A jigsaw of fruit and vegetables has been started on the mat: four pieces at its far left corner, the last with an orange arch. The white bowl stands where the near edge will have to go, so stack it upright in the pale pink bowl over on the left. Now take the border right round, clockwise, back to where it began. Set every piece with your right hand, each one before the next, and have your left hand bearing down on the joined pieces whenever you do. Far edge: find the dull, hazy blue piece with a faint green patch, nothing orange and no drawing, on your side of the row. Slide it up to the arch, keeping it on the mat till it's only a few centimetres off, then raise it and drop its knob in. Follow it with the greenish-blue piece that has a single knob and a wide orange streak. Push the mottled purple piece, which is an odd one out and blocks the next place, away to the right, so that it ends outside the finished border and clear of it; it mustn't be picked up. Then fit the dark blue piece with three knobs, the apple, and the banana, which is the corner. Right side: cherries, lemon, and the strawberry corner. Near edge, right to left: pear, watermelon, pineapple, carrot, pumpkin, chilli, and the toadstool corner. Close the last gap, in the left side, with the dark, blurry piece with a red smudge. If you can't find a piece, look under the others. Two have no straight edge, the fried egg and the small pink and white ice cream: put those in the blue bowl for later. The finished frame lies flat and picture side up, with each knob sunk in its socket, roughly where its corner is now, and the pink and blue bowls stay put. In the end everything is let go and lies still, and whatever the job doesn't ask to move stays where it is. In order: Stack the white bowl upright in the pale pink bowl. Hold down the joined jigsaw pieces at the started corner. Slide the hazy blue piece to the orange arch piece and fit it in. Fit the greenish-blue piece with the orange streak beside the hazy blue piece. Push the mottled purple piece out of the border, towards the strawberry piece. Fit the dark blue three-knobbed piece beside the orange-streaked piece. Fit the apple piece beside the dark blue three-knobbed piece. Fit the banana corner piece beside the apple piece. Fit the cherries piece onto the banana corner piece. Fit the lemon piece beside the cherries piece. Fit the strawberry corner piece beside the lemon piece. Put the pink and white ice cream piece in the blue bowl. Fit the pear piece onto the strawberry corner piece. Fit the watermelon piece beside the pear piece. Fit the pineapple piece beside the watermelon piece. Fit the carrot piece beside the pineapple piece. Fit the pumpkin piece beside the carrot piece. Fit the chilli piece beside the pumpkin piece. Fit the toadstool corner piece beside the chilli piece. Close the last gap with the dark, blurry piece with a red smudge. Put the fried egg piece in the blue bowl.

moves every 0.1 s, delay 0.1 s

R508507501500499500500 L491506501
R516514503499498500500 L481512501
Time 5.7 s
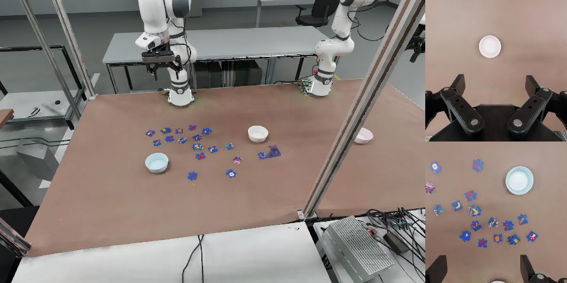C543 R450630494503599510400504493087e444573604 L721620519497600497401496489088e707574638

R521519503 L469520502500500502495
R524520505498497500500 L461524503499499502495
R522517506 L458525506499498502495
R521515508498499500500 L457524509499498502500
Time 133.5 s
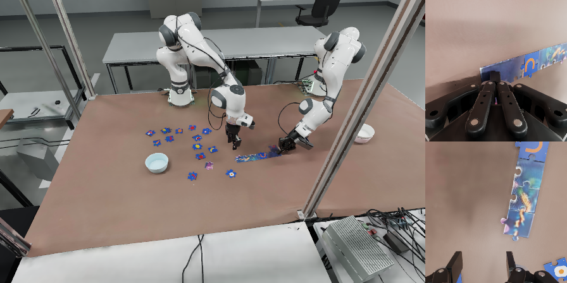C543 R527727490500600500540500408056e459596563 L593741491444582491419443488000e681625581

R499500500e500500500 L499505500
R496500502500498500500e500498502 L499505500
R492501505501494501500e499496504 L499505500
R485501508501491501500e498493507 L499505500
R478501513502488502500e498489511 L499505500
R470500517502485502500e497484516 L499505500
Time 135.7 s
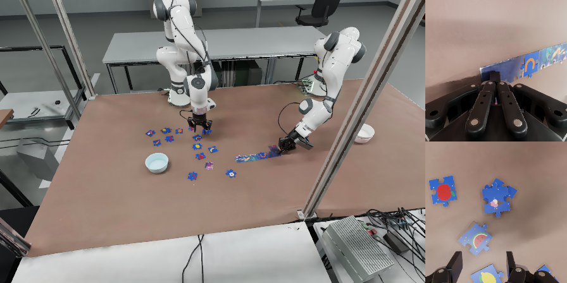C543 R481728521500599515598503481056e452578589 L593741491444582491419443488000e681625581

R480494520499489498500e497491524 L499505500
R485495516499491498500e497493520 L499505500
R489495511499494499500e498495516 L499505500
R493495506498497500500e499496512 L499505500
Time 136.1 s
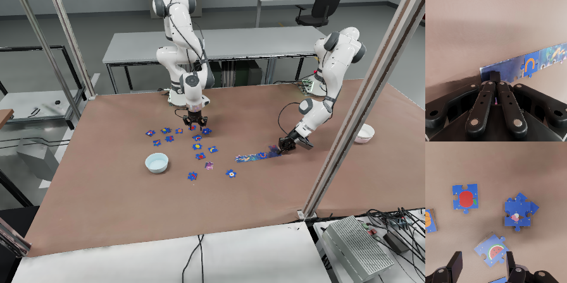C543 R475728527501599515600500493056e451576594 L593741491444582491419443488000e681625581

R496495502 L499505500
R497496500 L499505500
R498496500 L499505500
R498496500 L499505500
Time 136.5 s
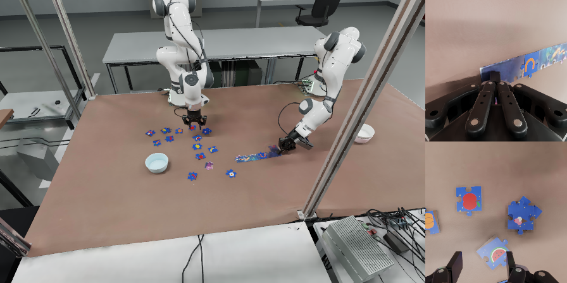C543 R474728528501599515600500494056e451575596 L593741491444582491419443488000e681625581

R498496500 L499505500
R499497500 L499505500
R500498501 L499505500
L499505500
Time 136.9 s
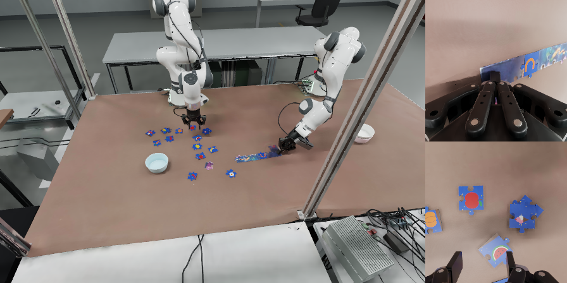C543 R473727528501599514600500494056e450575597 L593741491444582491419443488000e681625581

L499505500
L499505500
L499505500
L499505500
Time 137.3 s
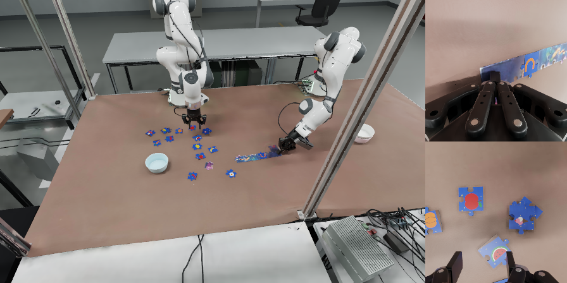C543 R474727528501599514600500495056e451575597 L593741491444582491419443488000e681625581

L499505500
R496507512 L499505500
R492514525 L499505500
R488519536 L499505500
R488519539 L499505500
R489515535 L499505500
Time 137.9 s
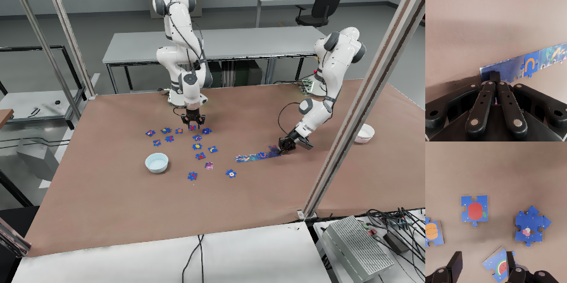C543 R471731534500599514600501495056e451575597 L593741491444582491419443488000e681625581

R494507524 L499505500
R496505518 L499505500
R497504515 L499505500
R498505514 L499505500
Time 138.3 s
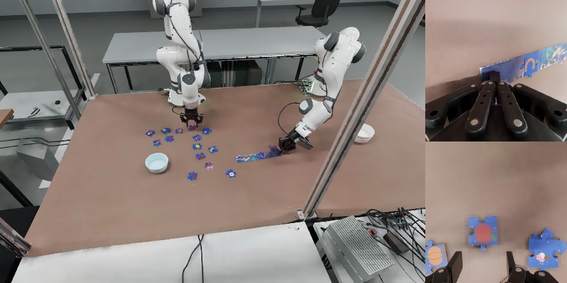C543 R468735542500599514600501494056e450575598 L593741491444582491419443488000e681625581

R498505513 L499505500
R500504510 L499505500
R501504508 L499505500
R501505507 L499505500
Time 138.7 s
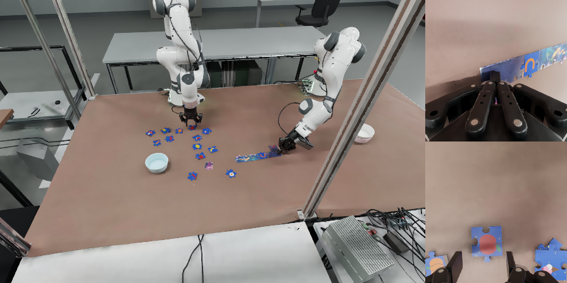C543 R467737546500599514600501494056e450575599 L593741491444582491419443488000e681625581

R501506507 L499505500
R500507507 L499505500
R499506505 L499505500
R500504502 L499505500
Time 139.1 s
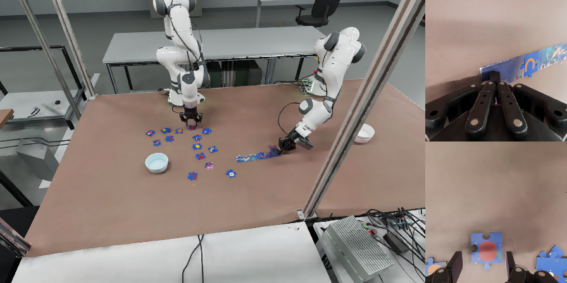C543 R467738548500599513600501495056e451575599 L593741491444582491419443488000e681625581

R500503500 L499505500
R501503499 L499505500
R501503499 L499505500
R502503500 L499505500
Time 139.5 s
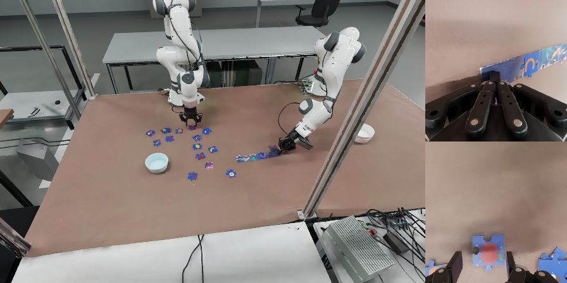C543 R466739548500599513600501494056e451575599 L593741491444582491419443488000e681625581

R502503500 L499505500
R502503500 L499505500
R501503500 L499505500
R501503499 L499505500
